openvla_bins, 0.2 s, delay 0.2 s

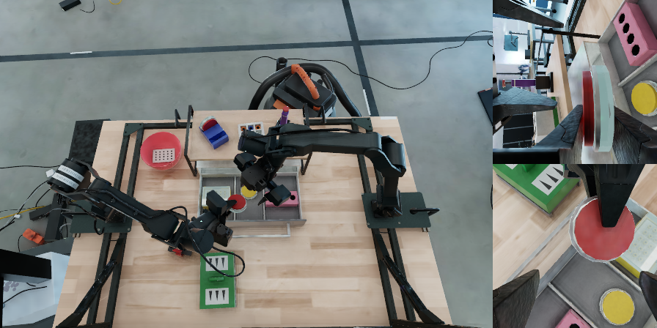R 18 86 874, -38 69 62, -65 -67 35, 73. L -41 122 884, 70 -43 57, -13 70 70, 16. Camera 1029, -3 -43 -90

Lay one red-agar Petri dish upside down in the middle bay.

128 128 127 128 127 128 237 133 129 129 133 127 132 0
